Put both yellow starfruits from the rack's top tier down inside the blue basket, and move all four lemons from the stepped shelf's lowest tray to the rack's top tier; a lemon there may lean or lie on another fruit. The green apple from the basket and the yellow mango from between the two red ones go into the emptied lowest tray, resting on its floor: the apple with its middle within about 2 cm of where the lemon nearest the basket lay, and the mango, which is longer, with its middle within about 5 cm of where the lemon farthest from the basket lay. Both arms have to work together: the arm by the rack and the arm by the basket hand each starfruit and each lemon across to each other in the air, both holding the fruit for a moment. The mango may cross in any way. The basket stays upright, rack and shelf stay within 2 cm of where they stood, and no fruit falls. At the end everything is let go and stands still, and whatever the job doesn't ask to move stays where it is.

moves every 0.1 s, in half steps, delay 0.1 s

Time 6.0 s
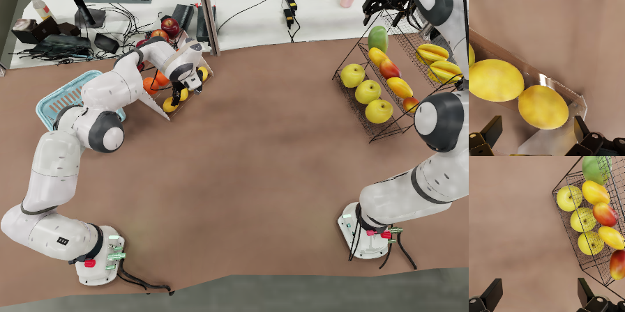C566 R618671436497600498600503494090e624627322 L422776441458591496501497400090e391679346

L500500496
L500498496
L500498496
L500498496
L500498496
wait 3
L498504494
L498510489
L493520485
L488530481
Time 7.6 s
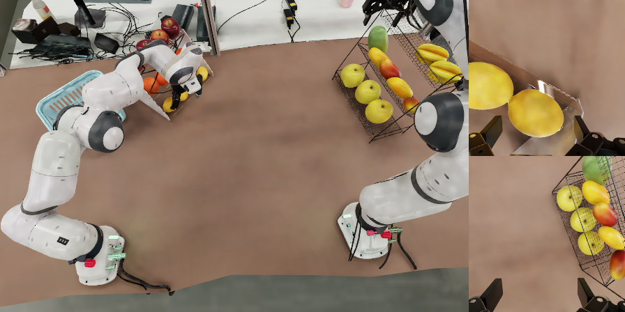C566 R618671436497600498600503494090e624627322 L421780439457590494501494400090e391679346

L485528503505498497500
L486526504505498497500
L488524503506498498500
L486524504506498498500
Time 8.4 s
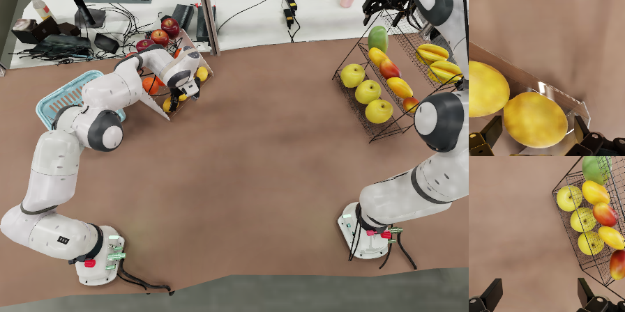C566 R618671436497600498600503494090e624627322 L418785439457590494500494400090e390680347

L495512503505498497500
L495512503
L497510502
L497510502
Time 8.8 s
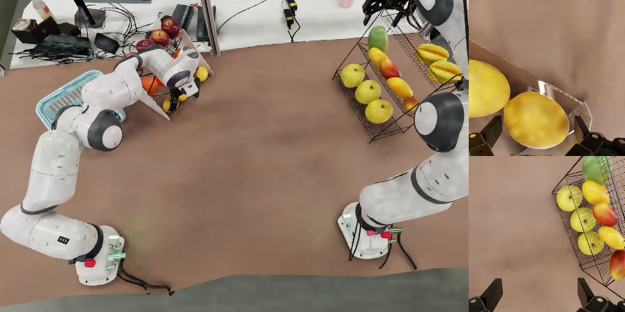C566 R618671436497600498600503494090e624627322 L417786440458590495500494400090e389680347

L494508499
L496504498
L497498495
L500492496
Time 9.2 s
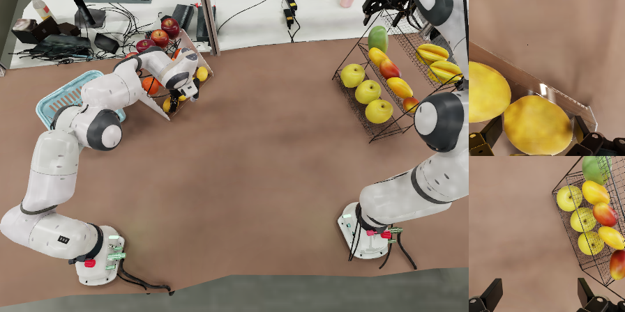C566 R618671436497600498600503494090e624627322 L417788440459591496501496400090e388680347

L500490496
L501490497
L501494497
hold
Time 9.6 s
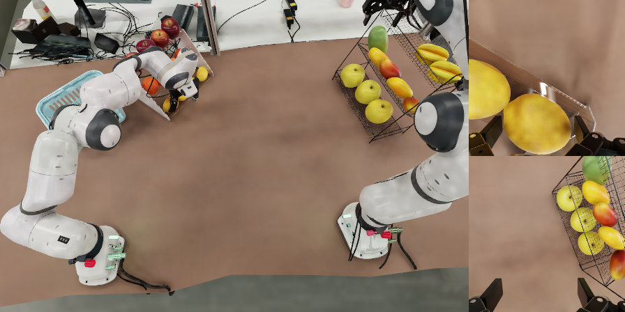C566 R618671436497600498600503494090e624627322 L417787440459591496501496400090e388679347

hold
hold
hold
hold
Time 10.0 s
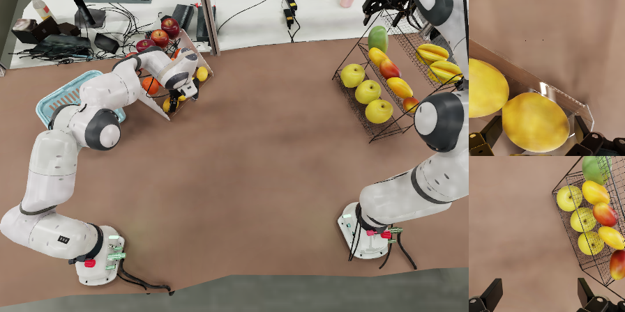C566 R618671436497600498600503494090e624627322 L417787439459591496501496400090e388678347

hold
L501500502500500500460
L501500502500500500460
L501500502500500500460
L501500502500500500460
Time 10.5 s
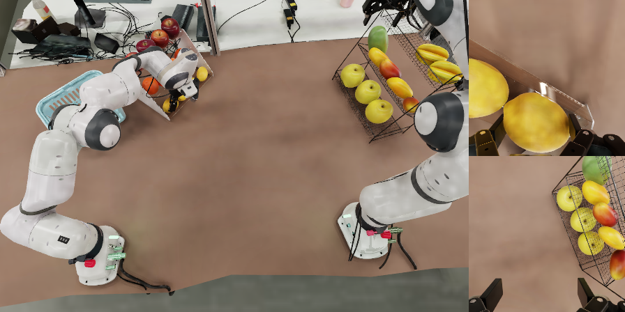C566 R618671436497600498600503494090e624627322 L417787439459591496501496400075e388678347

L499504503500500500460
L498504501500500500460
L498504501500500500460
L498504501
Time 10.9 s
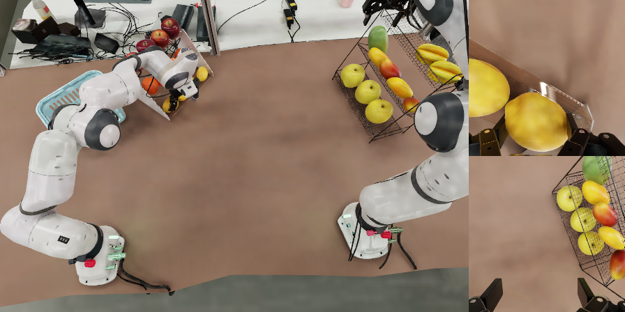C566 R618671436497600498600503494090e624627322 L417786439459591496501496400072e388678347

L498504501
L498504501
L498504501
R487502499500498507500 L500498500
R476506496499496513500 L502490499
R457510497498494523500 L503478498
R446514494498492530500 L507466496
R441516493498490534500 L512452492
R442518495499490536500 L514438489
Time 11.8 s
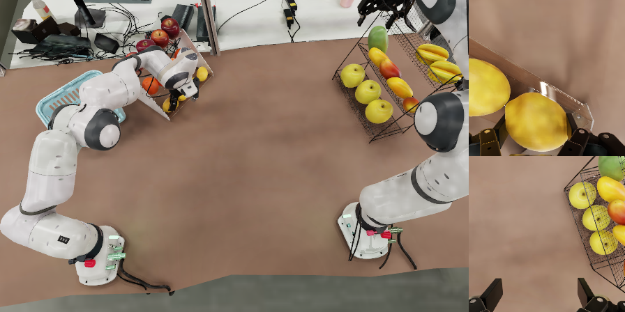C566 R611672435488599496599512496090e624627322 L417786440459591497501497400072e388678347

R440518496500490538500 L514426484
R439516494500490538500 L513420480
R435516492500490540500 L519408471497496499490
R430516490501490542500 L525400465495496496490
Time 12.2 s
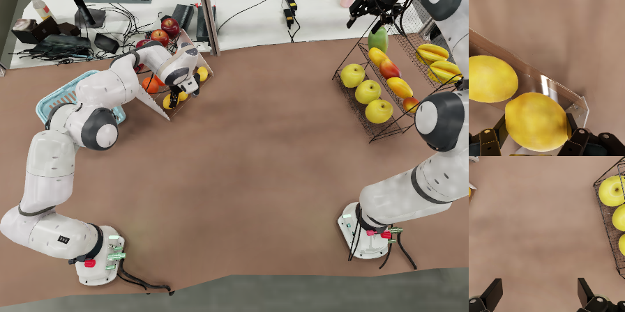C566 R602675434471596493596529500090e624627322 L419778440459591498501498400072e388674345

R440512491500490538500 L527408464494494494490
R441512490502492537500 L537408457493490485490
R441510490502492537500 L544410453493488478490
R440510491502492537500 L549412450493486474490
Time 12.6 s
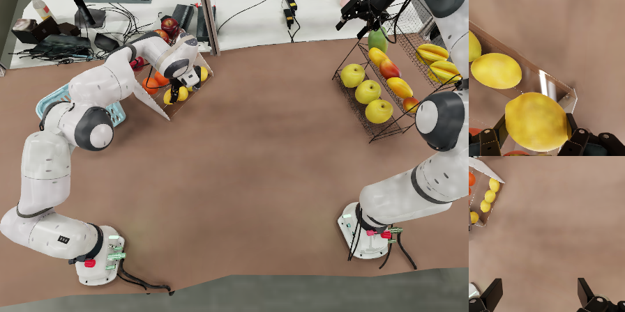C566 R592677433455589490589545503090e625627322 L424767438463593497503498400072e388669343

R439512490503492538500 L552410448493484471490
R439512490503494538500 L555408448492482469490
R439512490503494538500 L557410449493482467490
R437510491502494539500 L560410449493482467490
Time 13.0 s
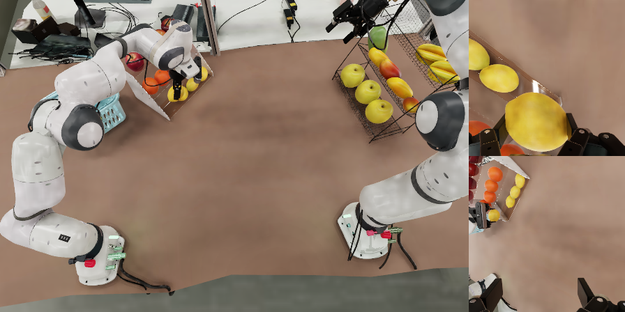C566 R582679432441579487579560507090e625627322 L432755434477597494510496401072e384662340

R437510491502494539500 L562412453493482464490
R435510492503494538500 L565414456496482464490
R433512496503494538500 L567414460496482464490
R430514495503494538500 L567414460496482464490
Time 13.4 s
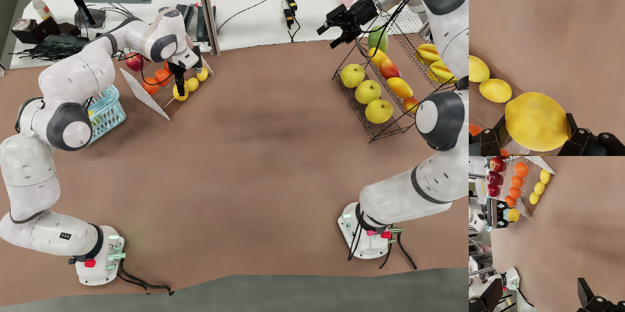C566 R572681430428567484567574509090e624627322 L441744430494599491517492402072e381656337

R429514496502494537500 L568416461496482464490
R427514497500496538500 L569416463495482463490
R425514498500496538500 L570416465497482462490
R428512499502496537500 L567418467498482463490
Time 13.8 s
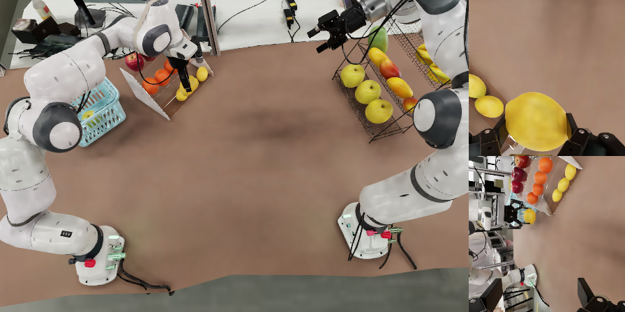C566 R562683429417553481552585510090e624628324 L450733427512599490524487404072e378651334

R428512499503496538500 L568418468498482463490
R428512499503496538500 L569418467496482464490
R430512498502496537500 L569420470496484464490
R429512496500496538500 L570420472496482464490
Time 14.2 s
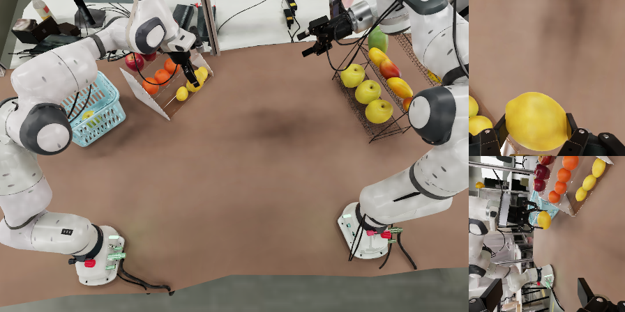C566 R552685428410537478535593511090e623629328 L461722425531595491529481406072e375647330

R427510494502496539500 L572420475497482462490
R432508494502494539500 L569424475498482463490
R432508491502494539500 L570422476498482463490
R431506492500494540500 L571422478498482463490
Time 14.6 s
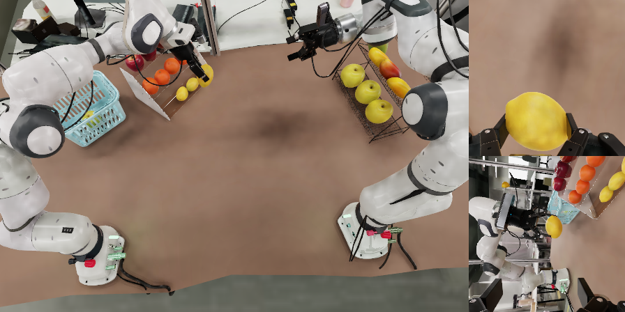C566 R541688427405521476519598512090e621631333 L471712423548588493532475409071e373644327

R434504493500494540500 L568424480496482464490
R434504493500494540500 L569424482496482464490
R432504494500496540500 L571424485498482463490
R435504494502496539500 L570426486498482463490
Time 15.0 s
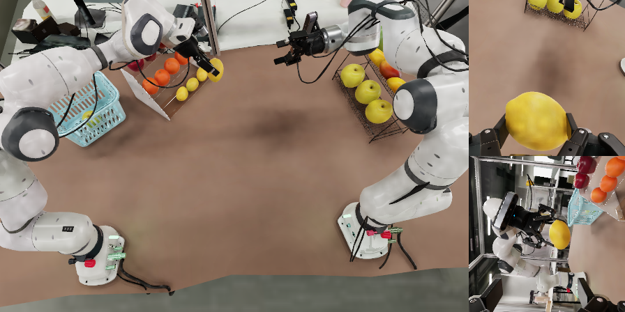C566 R530690426404504473501599512090e619635339 L482703421563578497534468412071e373642325

R434502493502496537500 L571426488498484463490
R432498491500496533500 L573428488498484463490
R437494495501496531500 L568434492500486467490
R440486496502498522500 L565448494500490471490
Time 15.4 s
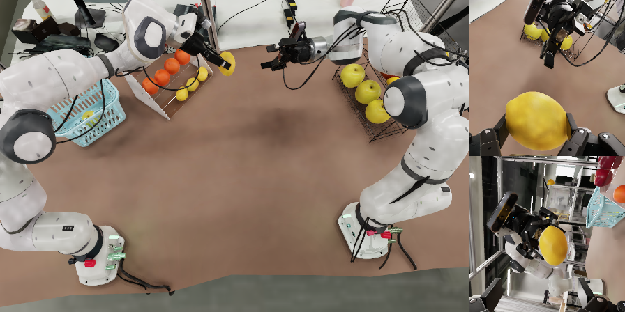C566 R520692423405488472485598511090e616639345 L494694421576565502536460416071e373641324

R442480495503500515500 L562460496501492476490
R460478500502500511500 L545474500503494482490
R461476502502500506500 L543488503503498486490
R462480503 L541500505502500489490
